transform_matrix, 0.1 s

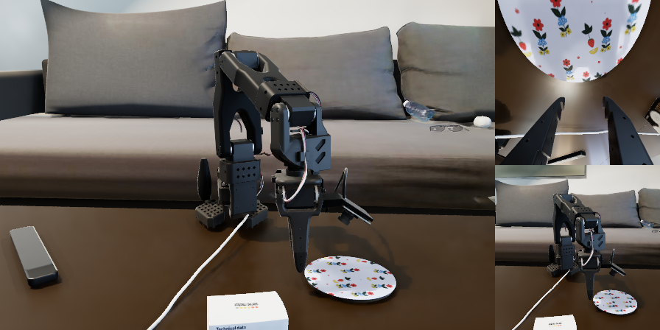R 161 86 33, 6 3 -100, 100 1 7, 34. Camera 594 41 240, -97 -3 -24, -3 100 0
matrix: -0.016 0.998 0.065 0.161 0.999 0.014 0.032 0.086 0.031 0.065 -0.997 0.033; gripper: 0.034

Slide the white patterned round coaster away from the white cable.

matrix: 0.002 0.999 0.035 0.161 1.000 -0.003 0.016 0.090 0.016 0.035 -0.999 0.029; gripper: 0.033
